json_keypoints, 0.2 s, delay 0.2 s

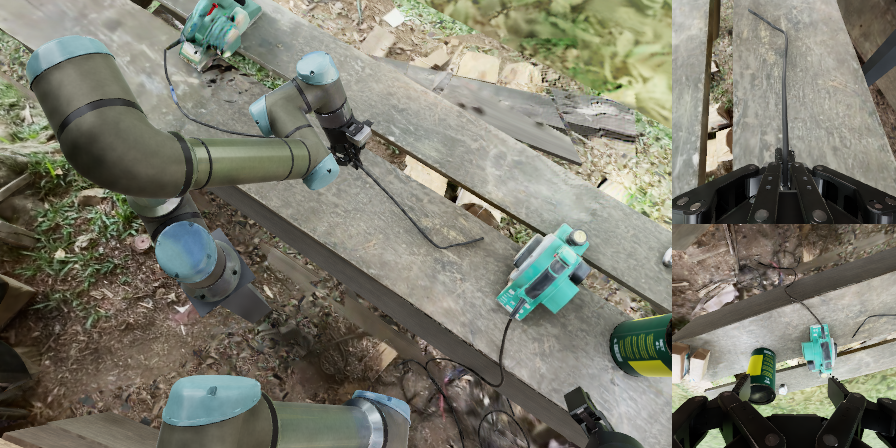R 375 -370 418, 46 2 -89, 3 100 4, 87. L 440 291 87, 7 -38 -92, -98 -18 -1, 7. Camera 104 -70 1202, 17 23 -96, 79 -61 0
{"right": {"points": [319.3, -372.8, 524.5, 373.4, -424.0, 416.1, 376.5, -316.7, 420.3]}, "left": {"points": [430.9, 336.7, 198.0, 426.4, 288.8, 87.2, 453.3, 293.7, 87.4]}}

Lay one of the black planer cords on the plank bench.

{"left": {"points": [408.1, 326.7, 139.7, 407.7, 277.6, 29.8, 427.4, 281.6, 29.8]}}
